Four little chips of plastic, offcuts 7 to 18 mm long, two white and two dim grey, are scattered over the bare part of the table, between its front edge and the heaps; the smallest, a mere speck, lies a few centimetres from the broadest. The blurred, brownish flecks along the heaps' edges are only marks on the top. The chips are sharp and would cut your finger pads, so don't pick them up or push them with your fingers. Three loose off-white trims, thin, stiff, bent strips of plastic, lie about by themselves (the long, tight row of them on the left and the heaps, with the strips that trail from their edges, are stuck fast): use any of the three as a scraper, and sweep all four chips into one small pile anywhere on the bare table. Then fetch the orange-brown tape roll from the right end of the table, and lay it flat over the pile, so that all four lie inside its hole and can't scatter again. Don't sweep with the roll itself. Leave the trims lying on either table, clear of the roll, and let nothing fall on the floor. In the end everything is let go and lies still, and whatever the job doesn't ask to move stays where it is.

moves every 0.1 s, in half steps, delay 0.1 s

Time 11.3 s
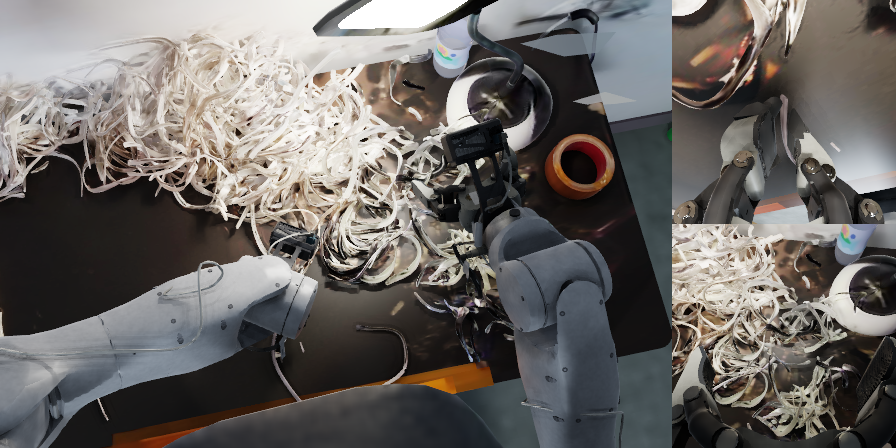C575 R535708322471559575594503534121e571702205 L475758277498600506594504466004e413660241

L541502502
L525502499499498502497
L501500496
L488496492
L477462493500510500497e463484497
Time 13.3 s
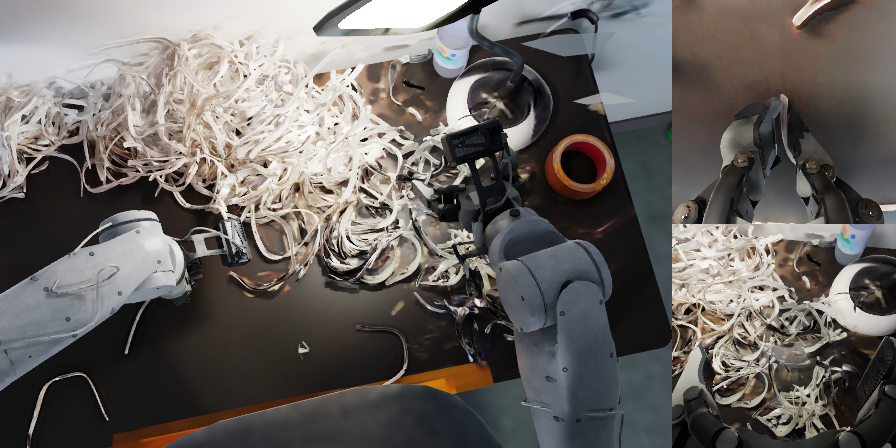C575 R535708322471559575594503534121e571702205 L436758290503600507531506405004e395648235

L499504497
L499504497
L499504497
L501502496
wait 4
R510504503 L500500500500500500517
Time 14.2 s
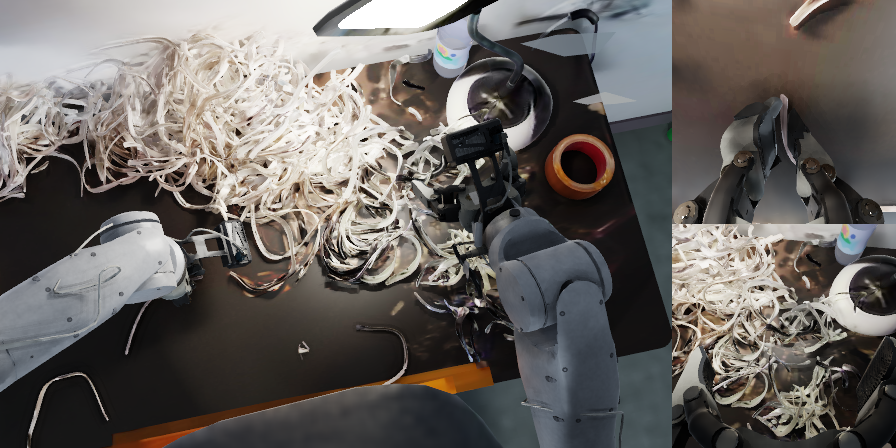C575 R535708322471559575594503534121e571702205 L436758289503600507531506405004e396649235

R521510506496498499500 L500500500500498500517
R550522513491498495500 L500494500500498500519
R573528522490496493500 L500488500500500500509
R596536530488496490500 L497464503500500500507
R607542533486496490500 L496442505
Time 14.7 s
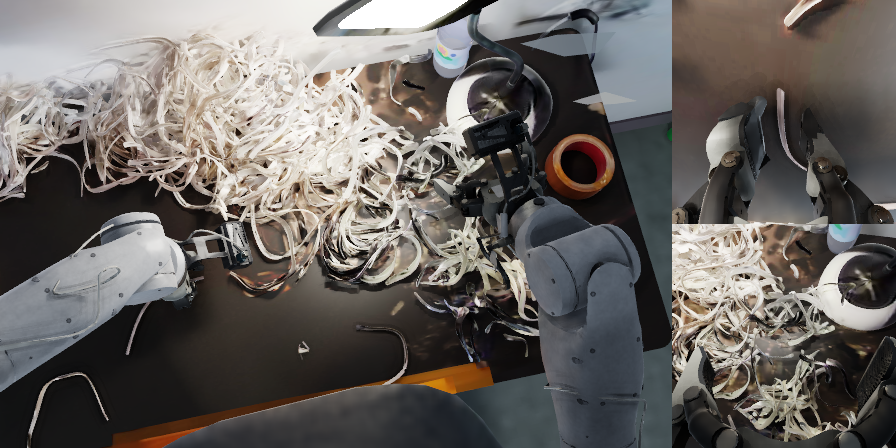C575 R545713325469564570592503538121e576701208 L436757288503600506531505405025e394647234

R613542535486498491500 L487416507503500499508
R613542535486496491500 L475400505503500499507
R611546532486496490500 L441412507502498501509
R610550532485496489500 L419430506502498501506e453474450
R602556529484496491500e555466546 L399458502502498501505e454488444
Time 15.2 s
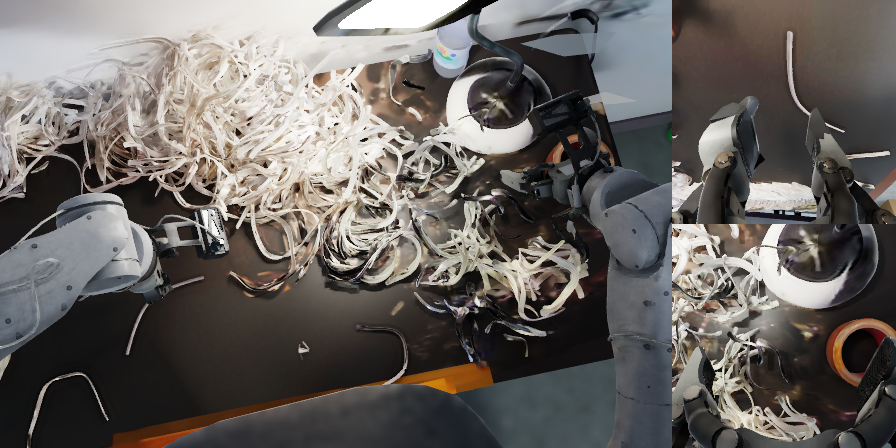C575 R568723332471574561591501542121e587697217 L431739288503600506530505405035e387638230

R601560531486496491500e550464547 L395476501
R587562525486496490500 L390484497
R573558521488498492500 L389482501
R548540515491498495500 L401484501
R532524510494500498500 L412486500
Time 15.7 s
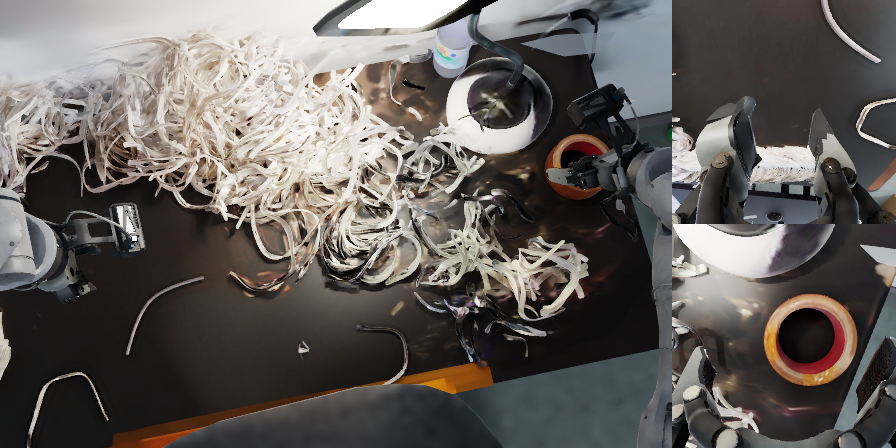C575 R591740338474583549589500547121e596690229 L402732287503600506530505405040e378635217

R513508506 L439488502
R506502502 L459490504
L484492505
L492494504
L497496503
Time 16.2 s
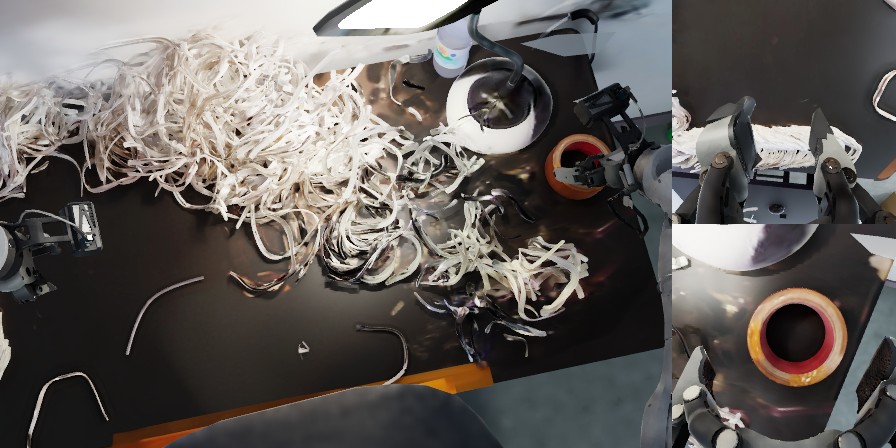C575 R594742339474584548589501546121e597689231 L391730287503600506531505405040e376634214

L497496503
L499496504
L499496504
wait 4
R508518502497498497500
R515534505495498496500
R511548504492500498500
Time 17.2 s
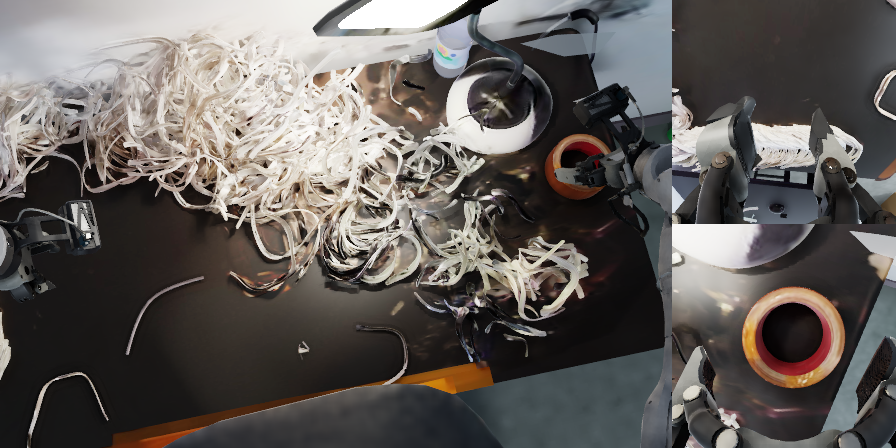C575 R595744340475585547588500547121e597688232 L391730288503600507531506405040e376634213

R506554502492502498500
R498546499
R494538498
R494524498
R494516498
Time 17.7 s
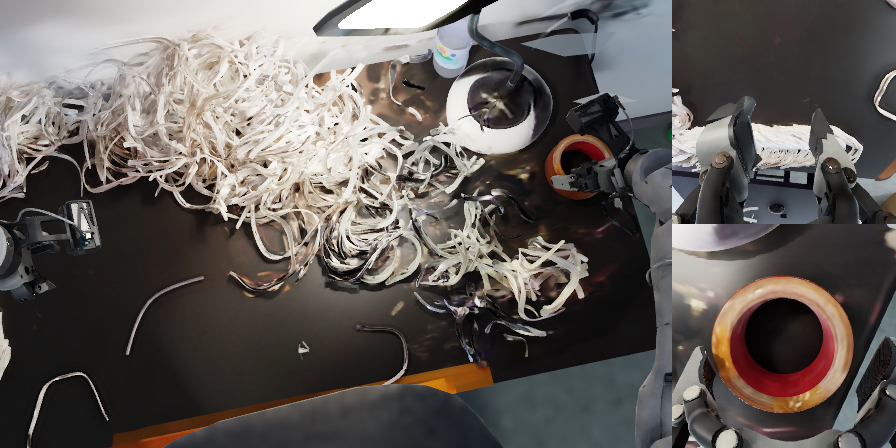C575 R597755340477587544588500547121e595687236 L391730288503600507531506405040e376634213

R496506501500500500460
R496504499500500500460
R496502499500500500460
R496502499499500502460e507496498
R496502499499500502460e507496498
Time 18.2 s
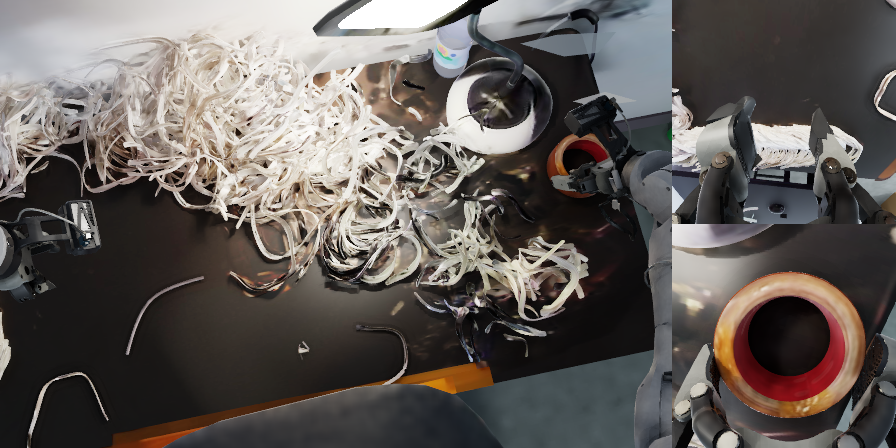C575 R596756340477587544588500547111e595687236 L391730288503600507531506405040e376634213

hold
hold
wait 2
R499496497
R497488497
R494458498
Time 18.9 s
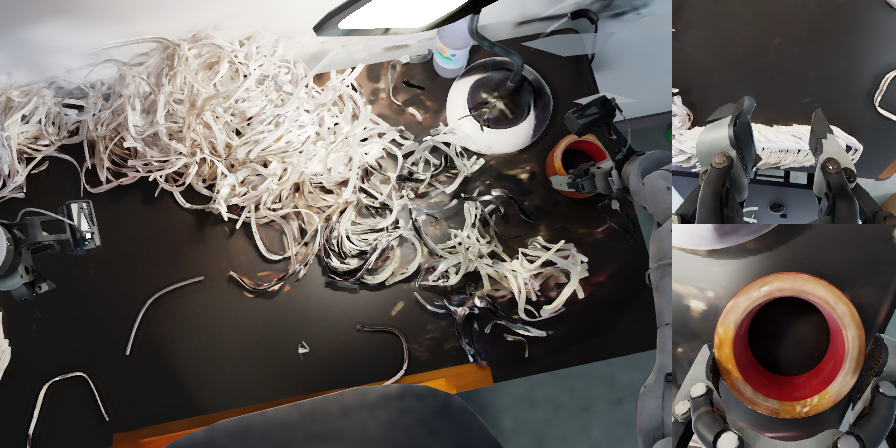C575 R596756339476587543588501547111e596687236 L391730288503600507531506405040e376634213

R492430500
R475396492504496499490
R458382479504492499490
R428402461506488500490
R408430444504486499490
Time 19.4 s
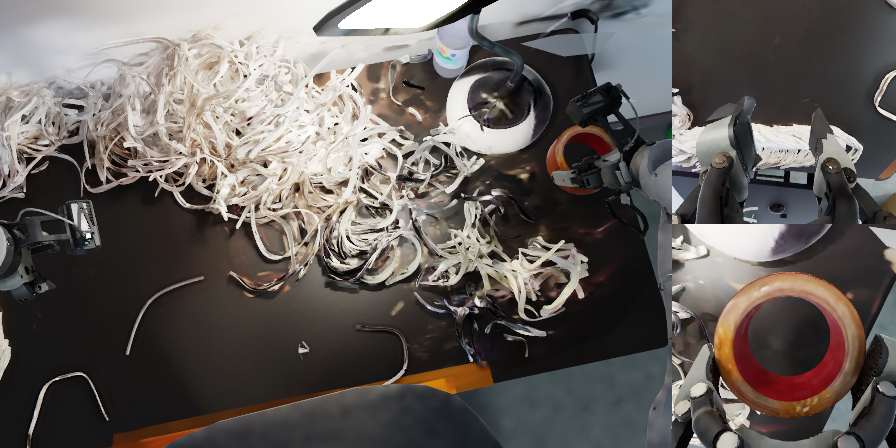C575 R589736335475587542587501549111e598688230 L391730288503600507531506405040e376634213

R390468430502482501490e523500446
R383486430502482501490e527494448
R390500424501482496490
R385498425501482498490
R380498421499484502490e506500468
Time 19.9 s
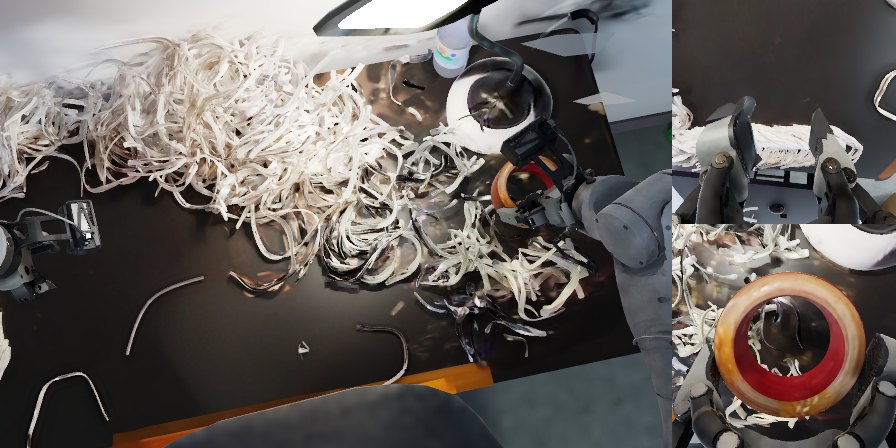C575 R563730318471587540580499560111e601689218 L391730288503600507531506405040e376634213

R379496423501484503490e511494478
R384498422502480501490
R383496424502482501490
R379496423499484502490
R375494424499482504490e488508513
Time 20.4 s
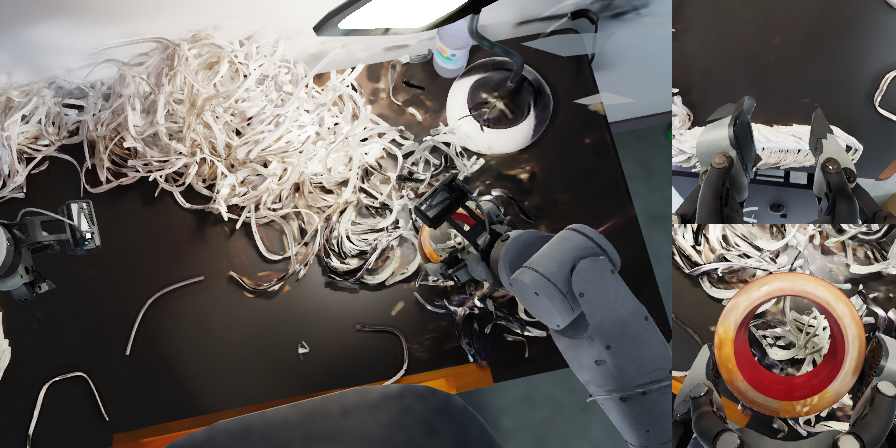C575 R535730298467587536572499569111e599691213 L391730288503600507531506405040e376634213

R376492426501482504490e487506521
R384492429504482501490
R381502424501482503490
R376508422501482504490
R385530427499482504490e450522512
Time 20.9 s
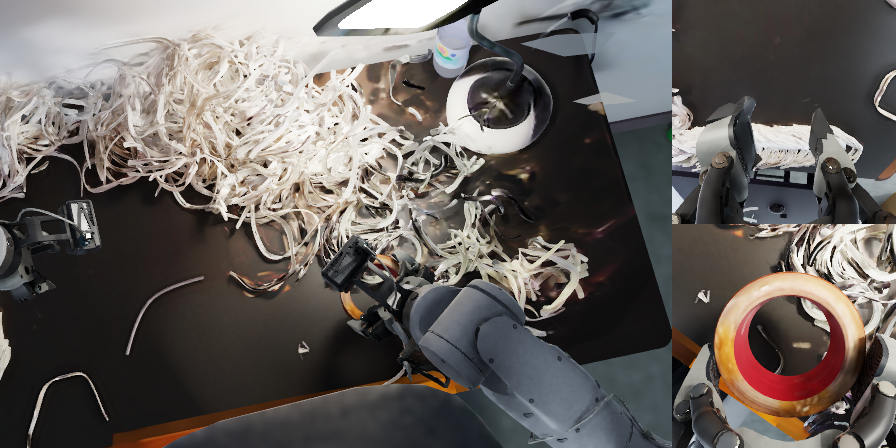C575 R509731282463587532563499578111e593695215 L391730288503600507531506405040e376634213

R390552430499482504490e453518509
R414564446500488500490
R429568453499492502490
R453548471
R471532478
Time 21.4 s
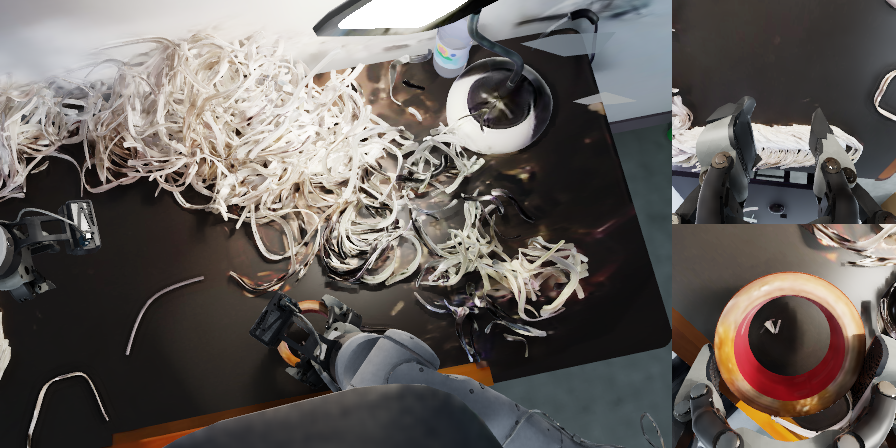C575 R486744267458587528554499584111e582700214 L391730288503600507531506405040e376634213

R483512493
R492502498
R496496501
R496496501
R496496501
R496496501
R496496501
R497496501
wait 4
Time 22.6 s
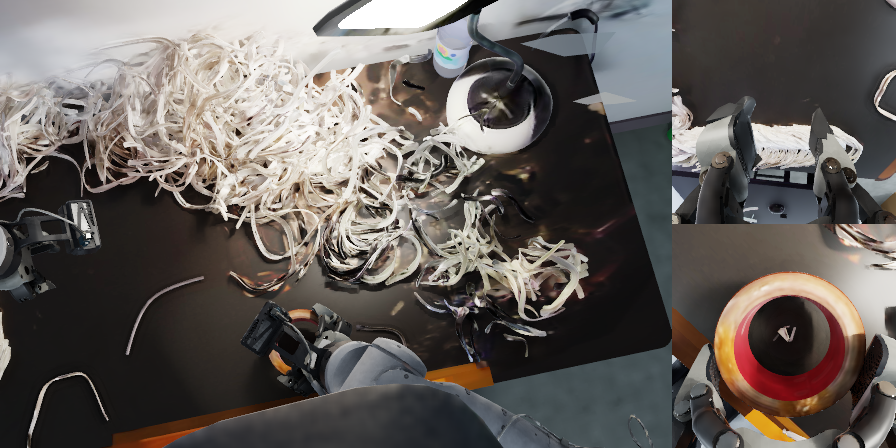C575 R482749264458587527553500585111e579700213 L391730288503600507531506405040e376634213

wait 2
R500512494
R501522490
R504536487
R507540492
R506532495
R506520495
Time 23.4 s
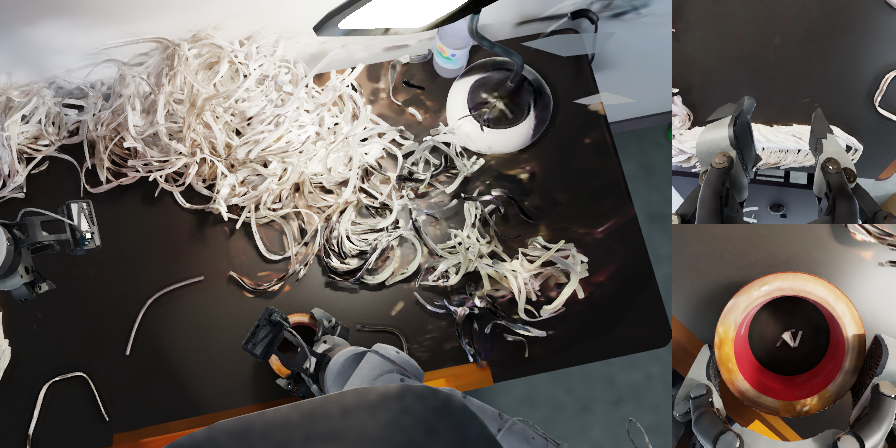C575 R481754263457586527553500585111e580700212 L391730288503600507531506405040e376634213

R503510497
R503506497
R503506497
R503506499
R503506499
hold
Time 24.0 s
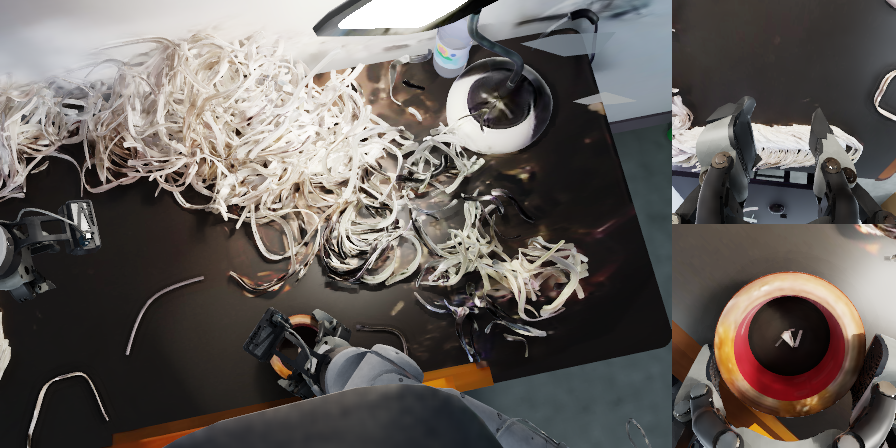C575 R482755263457586527553500585111e580700212 L391730288503600507531506405040e376634213

hold
hold
R501500498498500499514
R501500498500500500510
R500500500500500500508
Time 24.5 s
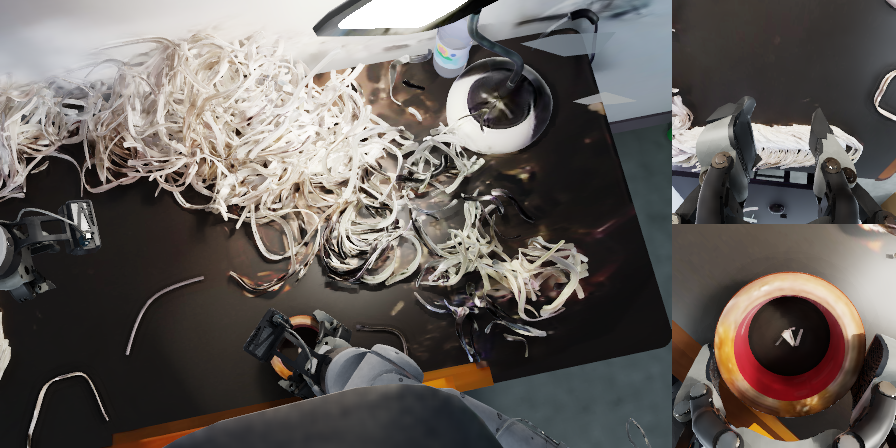C575 R482756263458587527553500585115e580700212 L391730288503600507531506405040e376634213

hold
hold
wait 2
R500484500
R500470500
R501428504
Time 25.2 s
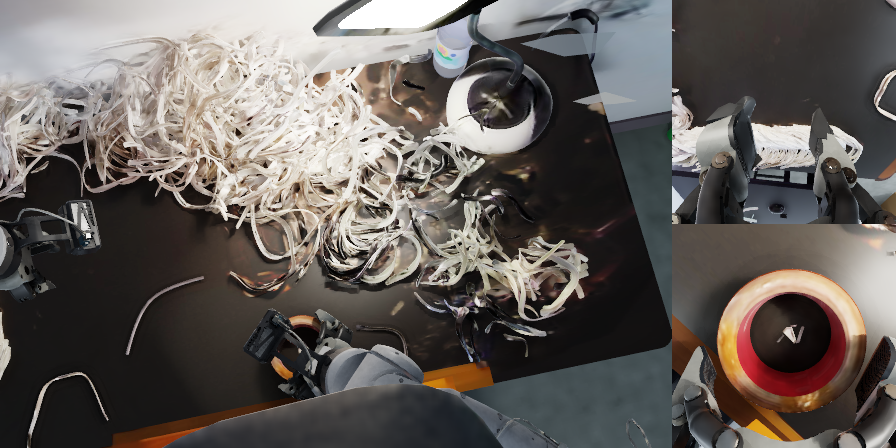C575 R482754262458587526553500585119e580700212 L391730288503600507531506405040e376634213

R506398506
R533388521
R563398528
R591420538
R599436539
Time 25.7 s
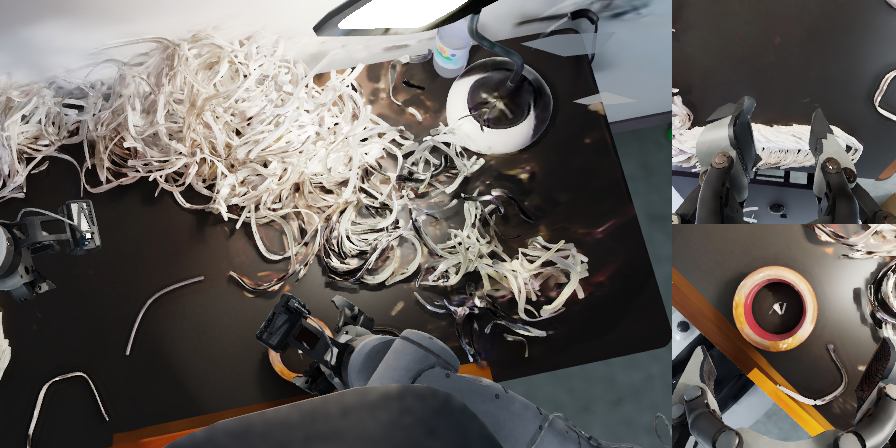C575 R491731265457587525553502585119e585698215 L391730288503600507531506405040e376634213

R580460531e578456526
R554476521e562460530
R529488515
R512494508
hold
